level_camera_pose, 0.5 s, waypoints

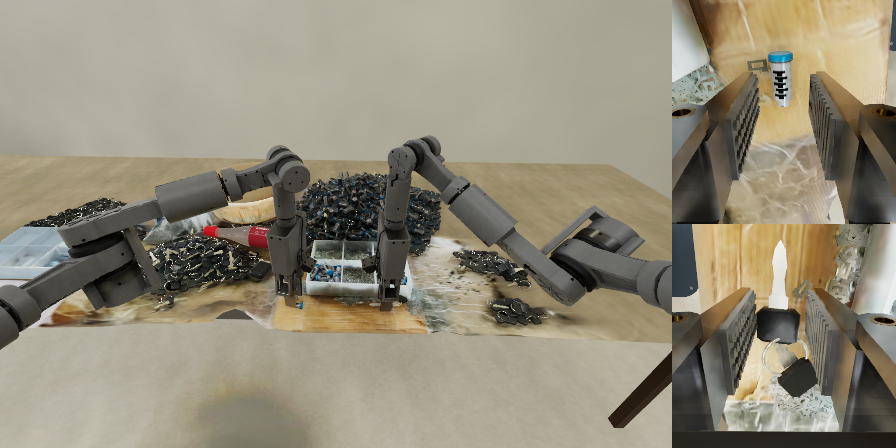R 109 527 493, 0 100 0, -3 0 100, 25. L -94 533 511, 0 100 0, -28 0 -96, 26. Base. Camera 574, 0 55 83, 100 0 0
R527632373500600500497500600025 L477633378500600500472500404026 B500500500

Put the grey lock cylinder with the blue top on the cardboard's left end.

R502634376500600501514499599000 L459622374501600500472501404028 B500500501
